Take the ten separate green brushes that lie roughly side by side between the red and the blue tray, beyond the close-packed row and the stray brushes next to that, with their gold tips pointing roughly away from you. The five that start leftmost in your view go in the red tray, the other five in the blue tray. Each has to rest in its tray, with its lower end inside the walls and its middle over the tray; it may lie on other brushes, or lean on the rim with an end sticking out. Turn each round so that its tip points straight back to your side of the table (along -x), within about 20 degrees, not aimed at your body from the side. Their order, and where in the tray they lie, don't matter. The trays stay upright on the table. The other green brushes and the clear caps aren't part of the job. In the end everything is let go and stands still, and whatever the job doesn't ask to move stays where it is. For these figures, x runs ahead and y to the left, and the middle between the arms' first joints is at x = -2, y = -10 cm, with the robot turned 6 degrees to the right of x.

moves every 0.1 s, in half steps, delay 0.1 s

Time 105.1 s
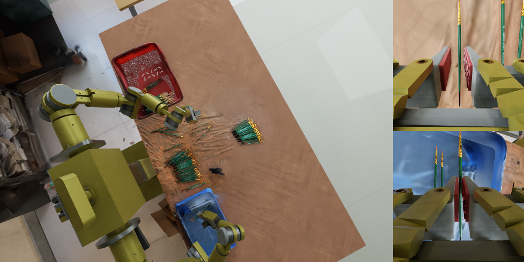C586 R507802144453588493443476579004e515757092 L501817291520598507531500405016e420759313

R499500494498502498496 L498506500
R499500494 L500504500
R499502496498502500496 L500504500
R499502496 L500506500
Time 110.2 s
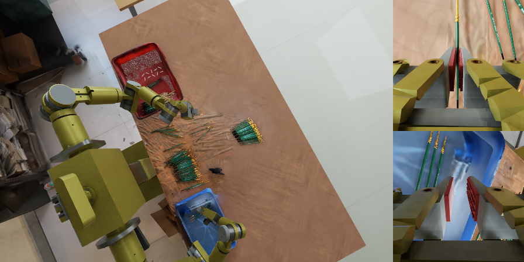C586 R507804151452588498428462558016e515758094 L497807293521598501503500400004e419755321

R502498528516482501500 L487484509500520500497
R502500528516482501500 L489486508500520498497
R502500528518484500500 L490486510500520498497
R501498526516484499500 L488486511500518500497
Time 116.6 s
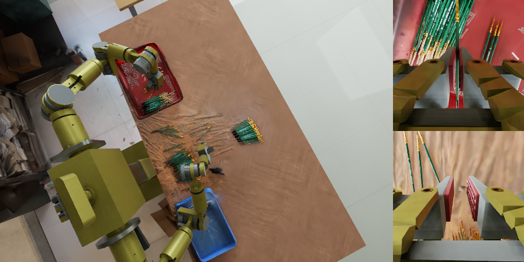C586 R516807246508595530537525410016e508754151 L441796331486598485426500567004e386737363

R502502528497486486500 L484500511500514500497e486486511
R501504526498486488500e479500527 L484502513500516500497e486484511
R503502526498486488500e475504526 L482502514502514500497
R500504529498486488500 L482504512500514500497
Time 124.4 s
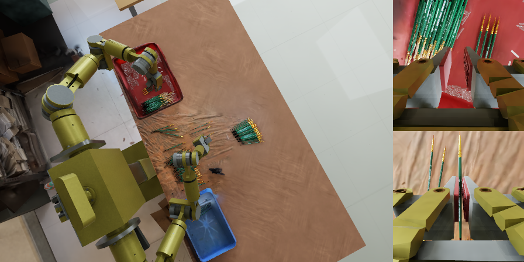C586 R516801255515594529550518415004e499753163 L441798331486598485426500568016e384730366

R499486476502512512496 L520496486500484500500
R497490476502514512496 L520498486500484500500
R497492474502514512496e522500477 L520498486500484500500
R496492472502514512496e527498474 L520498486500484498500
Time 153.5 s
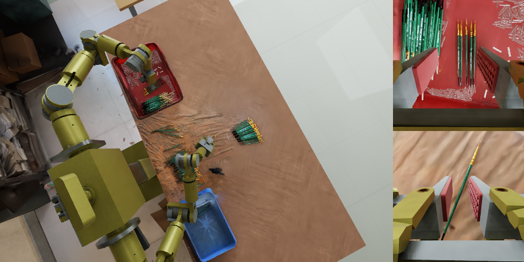C586 R524817256525591532578501437020e495762157 L432794336483598489444500583048e378725370

R500498498493522506500
R498498500491524508500
R498496502491524508500
R500496500494526509500e519454531
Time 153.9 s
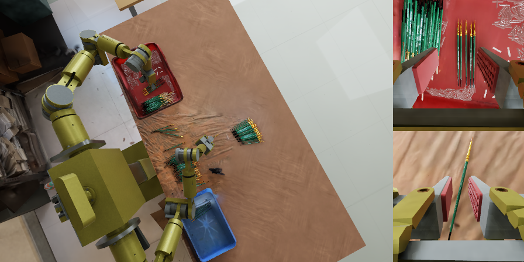C586 R524817256525595521565500424020e494756164 L432794336483598489444500583048e378725370

R500496500494526509500e532448524
R504498499495514503500
R504500499
R500504500
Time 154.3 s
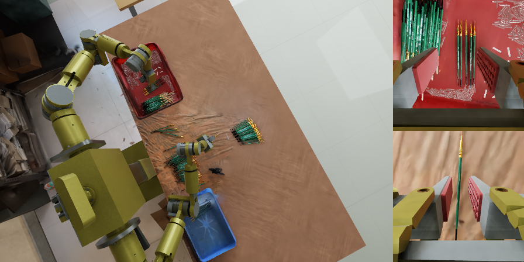C586 R524817255523596515555500417020e497749168 L432794336483598489444500583048e378724370

R500504500
R500504500
R500506500
R500506500
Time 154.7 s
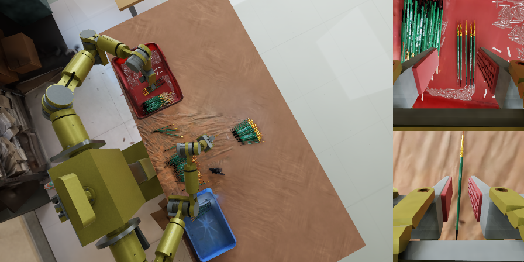C586 R524818255523596515556500417020e497750168 L432794336483598489444500583048e378724370

hold
hold
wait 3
R500502498500508500500
R498502498500516500500
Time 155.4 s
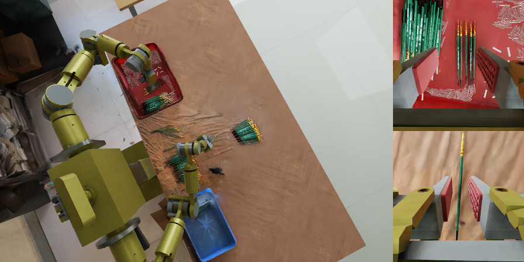C586 R524819255523596514553500415020e497749168 L432794336483598489444500583048e378724370

R498504500500510500500
R502506500
R502506500
R500504500
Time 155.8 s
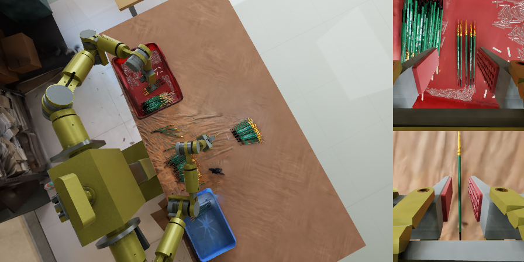C586 R524820255524596514549500413020e497749169 L432794336483598489444500583048e378724370

R500504500500500500492
R500504500500500500492
R500504500500500500490
hold
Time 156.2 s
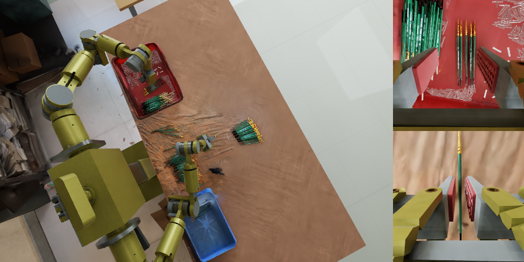C586 R524820255524596514549500413011e497749169 L432794336483598489444500583048e378724370

R500502500
R500502500
R500502498500500500491
R500502500500500500491
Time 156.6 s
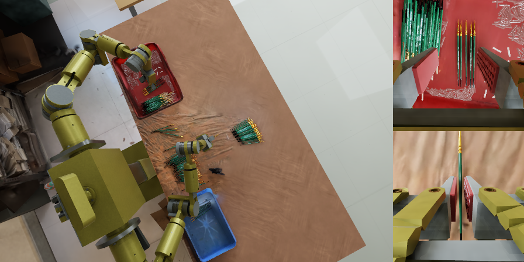C586 R524821255524596514550500413006e497749169 L432794336483598489444500583048e378724370

R498498498e496506499
R498498498
hold
hold
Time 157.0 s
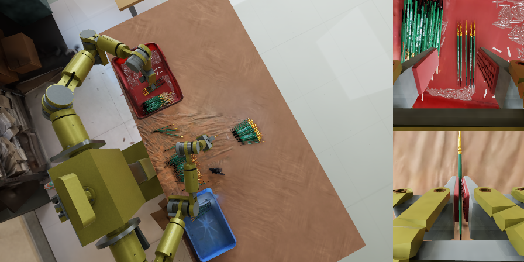C586 R524821255524596514549500413004e497749169 L432794336483598489444500583048e378724370

R500498500
R500492500
R500488500
R500480500
R500474500
R500470502
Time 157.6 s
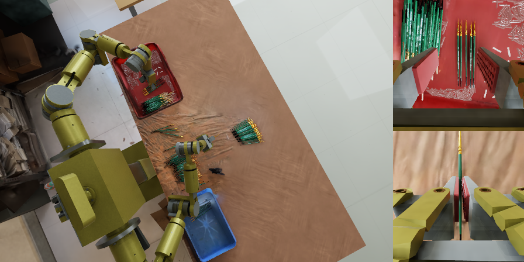C586 R524818255524596514549500413004e497748169 L432794336483598489444500583048e378724370

R500470502
R502472502
R500472502
R500482500
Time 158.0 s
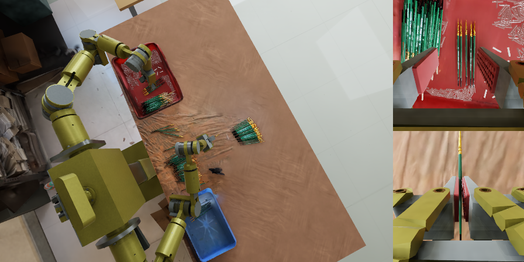C586 R524812255524596514550500413004e499746170 L432794336483598489444500583048e378724370

R502494500
hold
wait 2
R498494490502502502496
R496490478503504504496
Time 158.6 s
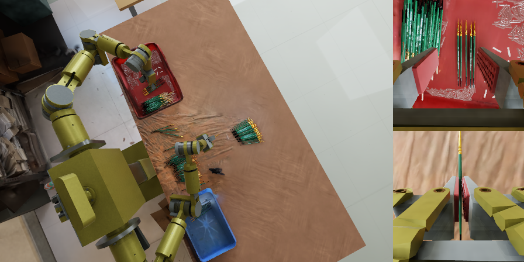C586 R524810255524596514549501413004e499745169 L432794336483598489444500583048e378724370

R497490474501506504496
R495488476501506504496
R495488476504510507496
R497490476504514511496
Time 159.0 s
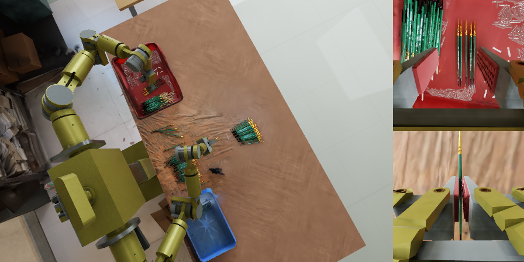C586 R523807250521597515545503411004e501748166 L432794336483598489444500583048e378724370

R497490474504514511496
R495490476504514509496
R495490476504514509496e520502478
R495488476504514511496e526498476
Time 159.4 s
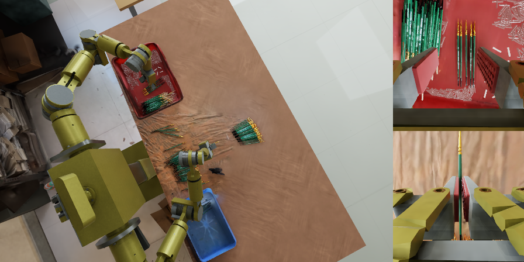C586 R521805245515598516535510407004e502750163 L432794336483598489444500583048e378724370

R501486473504514509496
R497488476504514509496
R495490475502516512496
R495490475502516512496e518498480
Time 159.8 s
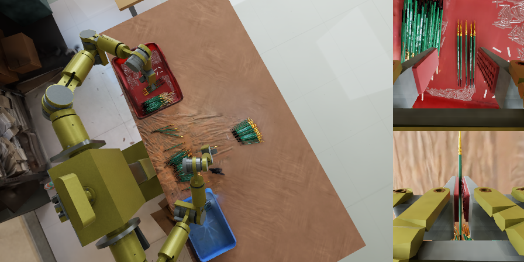C586 R521802239509598517524515404004e505751158 L432794336483598489444500583048e378724370

R495492475502514510496e523496475
R501492473502514510496
R497492474502514510496
R495494475500514510496
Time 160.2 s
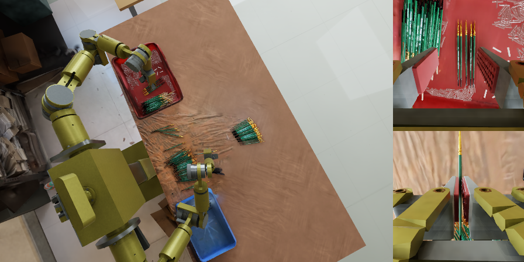C586 R520800234503598518511518402004e508752154 L432794336483598489444500583048e378724370

R495494475500516512496e519498476
R497494474502516510496e523496471
R500496471500514508496
R496498472498514511496
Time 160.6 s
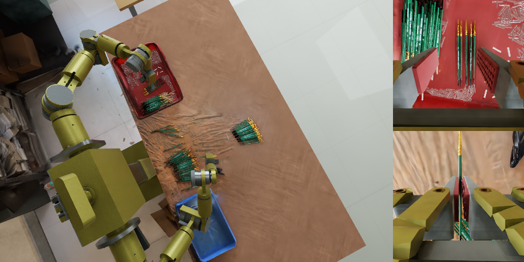C586 R519799228497598518498518402004e511753149 L432794336483598489444500583048e378724370

R496496472500516510496
R495498475500514510496e511504473
R495500475499516513496e513502475
R498498472499520513496
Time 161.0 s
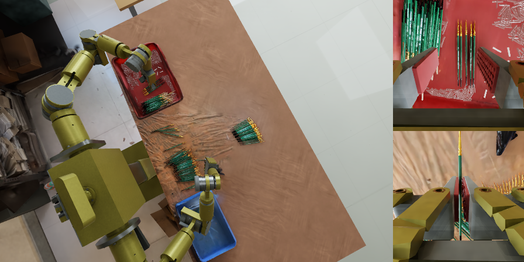C586 R517799222491598518486517402004e511755146 L432794336483598489444500583048e378724370

R496498472499520513496
R496498472499520513496
R496498472497522513496
R494498473497520513496
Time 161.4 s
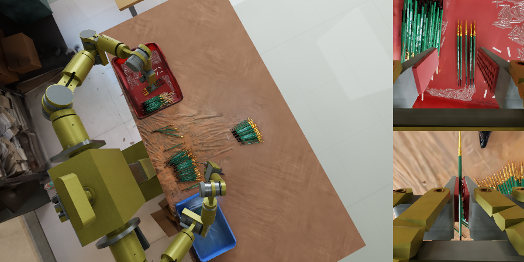C586 R516798216484597519467513406004e511757142 L432794336483598489444500583048e378724370

R495498475497520513496e504506481
R494498473496522511496e506504478
R496500472496520511496
R494500473494520511496
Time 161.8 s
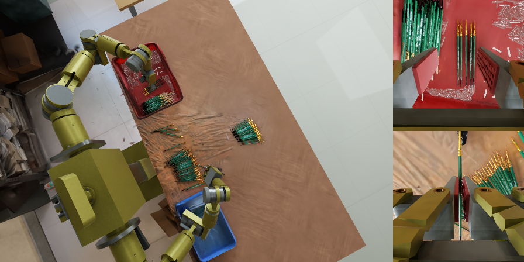C586 R515797211479596519454507412004e511758139 L432794336483598489444500583048e378724370

R496498472494522511496
R497498474494520511496
R495498475494520511496
R495498475494522509496
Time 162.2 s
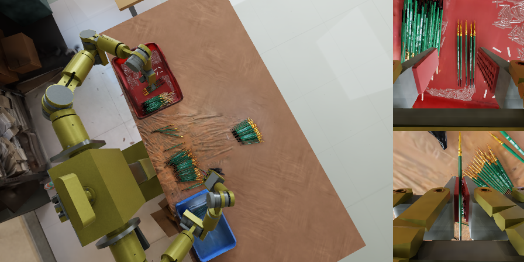C586 R514797205474595519440499420004e510760137 L432794336483598489444500583048e378724370

R494498473494520509496
R494498473494520509496
R494498473494522509496
R495498475492520510496
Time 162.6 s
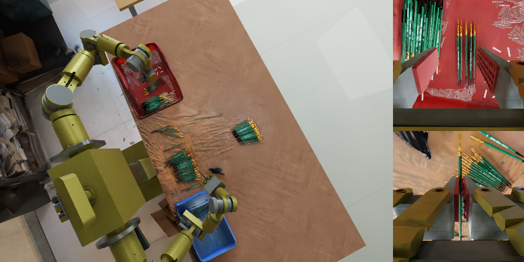C586 R513797199470593518428490431004e508762136 L432794336483598489444500583048e378724370

R495500475492520510496
R497498474492522510496
R497498474492520510496
R495498475492520510496e502504481
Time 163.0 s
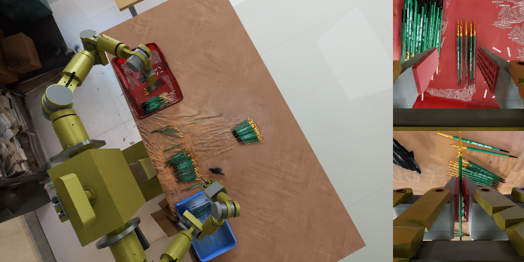C586 R512796193465592517419479446004e507764134 L432794336483598489444500583048e378724370

R494500473491520508496e504504479
R496502470489520508496
R494500473489520508496
R497500474489520508496
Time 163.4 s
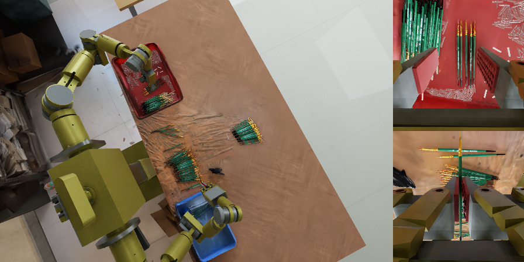C586 R511796187462591516413470461004e507765131 L432794336483598489444500583048e378724370

R495500475489520508496e505502476
R494502473489520508496e508500470
R498504470487520507496
R496502472487520507496
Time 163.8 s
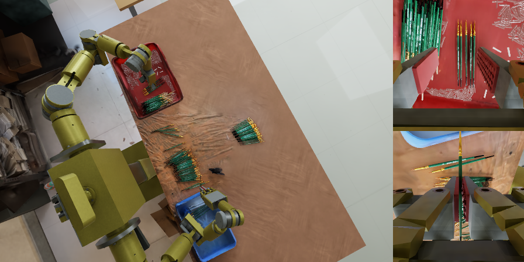C586 R510797182459590515410463475004e507766128 L432794336483598489444500583048e378724370

R495502475489518506496
R494502473487518507496e512498467
R494502473487520507496e516494460
R497506468487518507496
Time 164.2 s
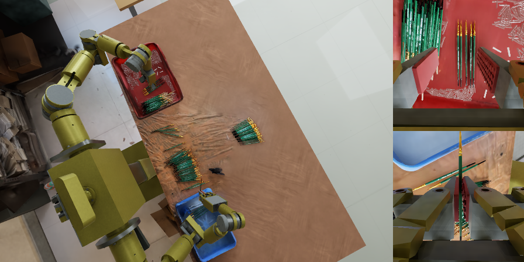C586 R508797176456589512410457493004e507766125 L432794336483598489444500583048e378724370

R498506472485518507496
R497504474485518505496
R495504475487518505496e513494463
R494506473485520505496e519490451
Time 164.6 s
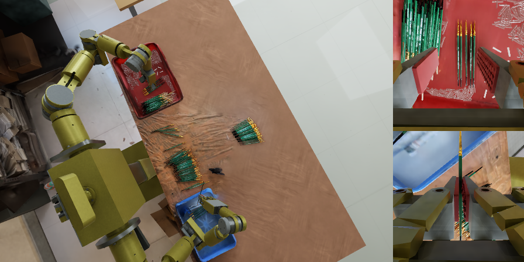C586 R507798170453588509413452512004e508766120 L432794336483598489444500583048e378724370

R497506466482518504496
R496506470480520502496
R497506474478526502496
R495506475478526502496e514488467
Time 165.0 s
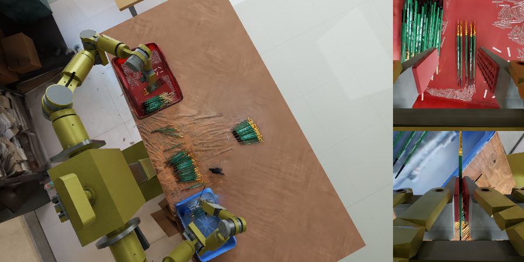C586 R507799165452588505417453530004e510766115 L432794336483598489444500583048e378724370

R495506475478526501496e520484459
R499504478484514499496
R499504484488514500496
R498504480484520499496e509490476
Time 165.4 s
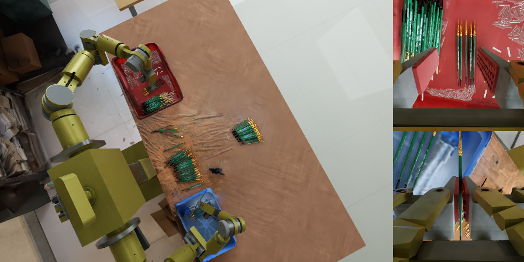C586 R506800160452588501424458550004e512764110 L432794336483598489444500583048e378724370

R497504484485516499496e514484471
R498504482489510498496
R498504482492510500496
R499504484492510500496
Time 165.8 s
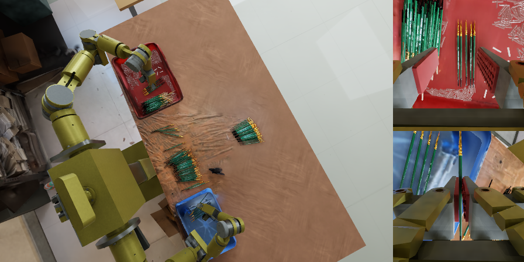C586 R505801157452588498430464562004e513762105 L432794336483598489444500583048e378724370

R497504486492508500496e511486475
R497502486494508499496e512484471
R501502484494506499496
R500502490496504499496
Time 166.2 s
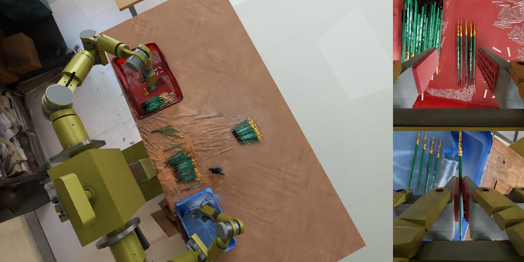C586 R505801154452588496434467568004e514761101 L432794336483598489444500583048e378724370

R498502492494508499496
R498502492492510500496e507490484
R498502492491510498496e511486483
R500502490491508498496
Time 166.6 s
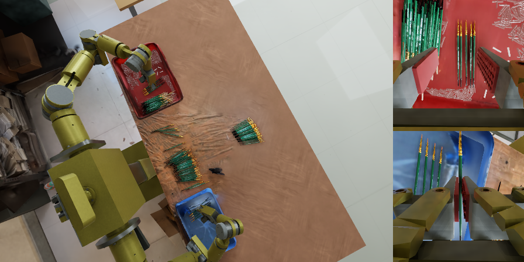C586 R505802152453588494438472573004e515760100 L432794336483598489444500583048e378724370

R498502492494506499496
R499502494494508499496
R501500494496506499496
R499500496
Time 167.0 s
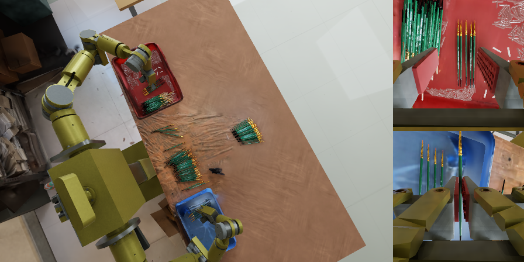C586 R504802151453588493442476578004e515759098 L432794336483598489444500583048e378724370

R499502496498502500496e505490487
R499502494e507490486
R500500492498502498496
R501500496498504498496
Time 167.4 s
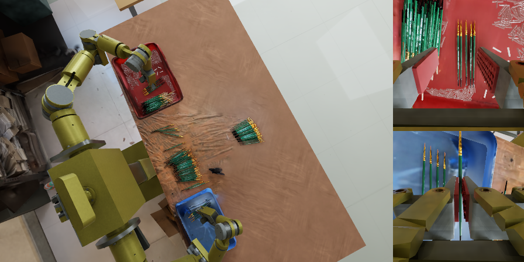C586 R504802149453588492443477579004e516758097 L432794336483598489444500583048e378724370

R499502496
R499502494498502500496
R499502494
R499502496498502498496
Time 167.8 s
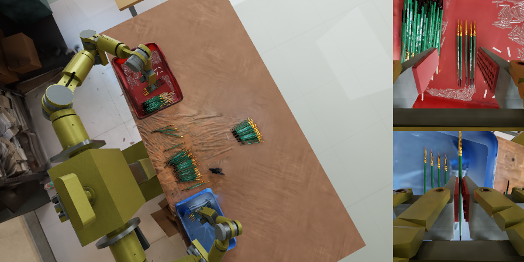C586 R504803148453588492445478580004e516758096 L432794336483598489444500583048e378724370

R499500496
hold
hold
Re505494493
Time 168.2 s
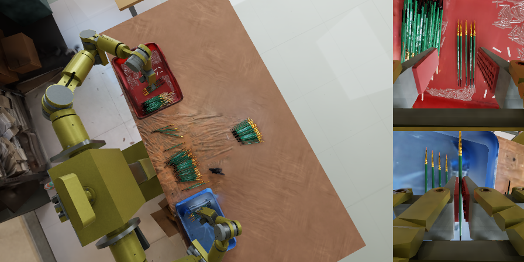C586 R504803148454588492445479581004e516758095 L432794336483598489444500583048e378724370

Re505494493
hold
hold
hold
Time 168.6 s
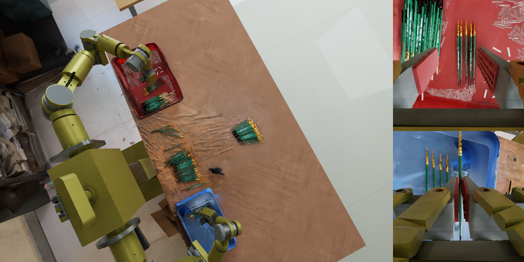C586 R504803148454588491445479581004e516758095 L432794336483598489444500583048e378724370

R500510500
R500522500
R498524500
R500524498
R500524498
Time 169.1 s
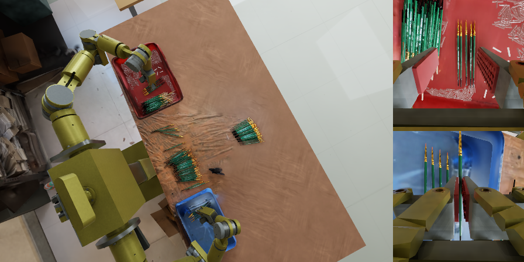C586 R504806148454588491445479581004e515759094 L432794336483598489444500583048e378724370

R500524498
R498524500
R498524500
R500520500
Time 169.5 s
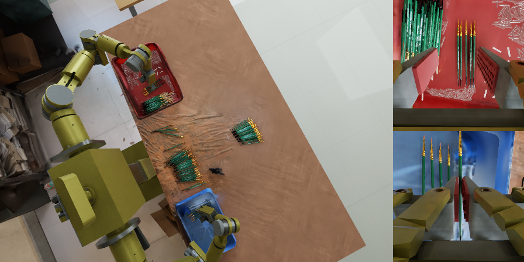C586 R504812148454588491445479581004e513760093 L432794336483598489444500583048e378724370

R500514500
R500506500500502500514
R500502500500502500514
R500502498500500500513
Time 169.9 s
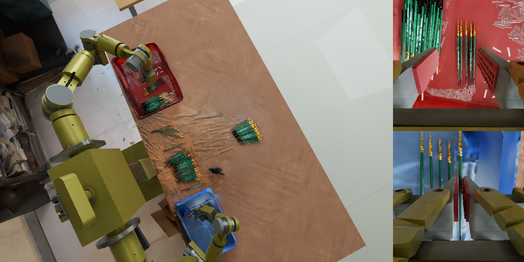C586 R504814148454588492445479581009e512761093 L432794336483598489444500583048e378724370

R500500500
hold
hold
hold
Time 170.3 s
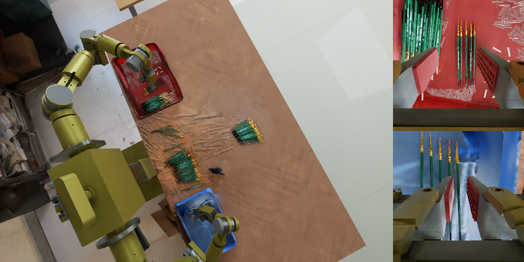C586 R504814148454588492446479581016e512761093 L432794336483598489444500583048e378724370

R500496500
R500490500
R500482500
R500474500
R500472500500500500510
R500474502500500500510
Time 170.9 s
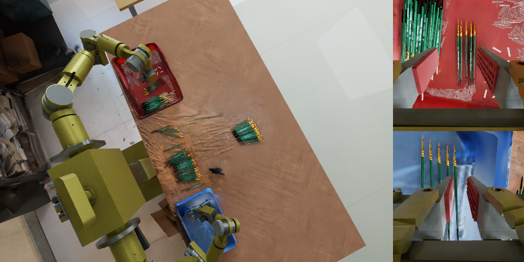C586 R504810148454588492446479582017e513760093 L432794336483598489444500583048e378724370

R500474502500500500520
R500472502500500500515
R502472500500500500522
R502474500500500500515
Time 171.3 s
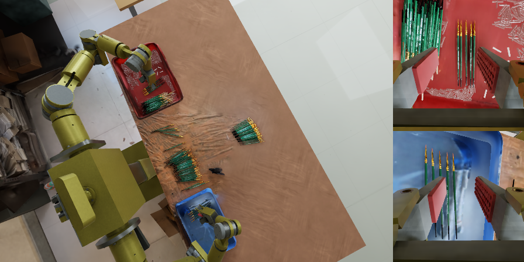C586 R504804148453588491446479582040e515758094 L432794336483598489444500583048e378724370

R500484502500500500510
R500496502
hold
hold
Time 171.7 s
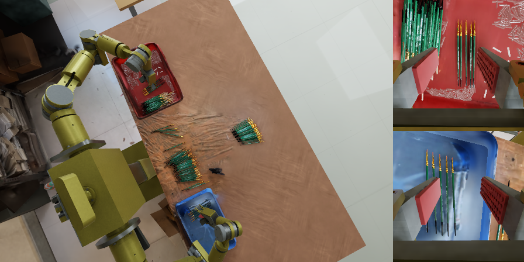C586 R504802148453588492446479582049e516757095 L432794336483598489444500583048e378724370

hold
hold
hold
hold
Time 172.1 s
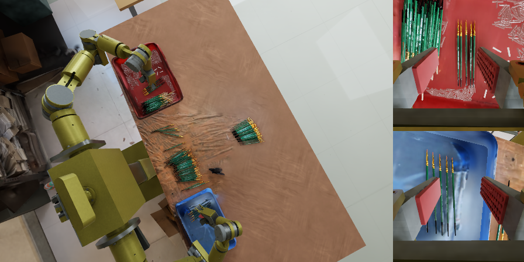C586 R504802148453588492446479582049e516757095 L432794336483598489444500583048e378724370

hold
hold
hold
hold
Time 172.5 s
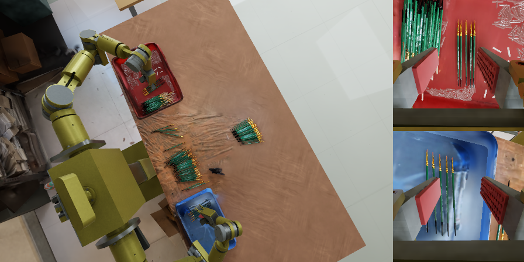C586 R504802148453588492446479582049e516757095 L432794336483598489444500583048e378724370

hold
hold
hold
hold
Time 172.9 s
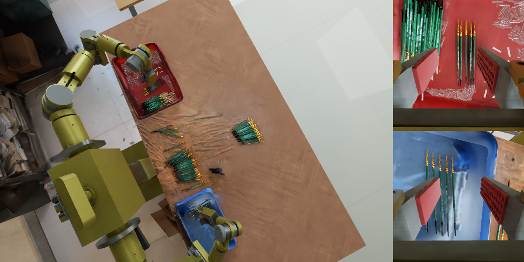C586 R504802148453588492446479582049e516757095 L432794336483598489444500583048e378724370

done
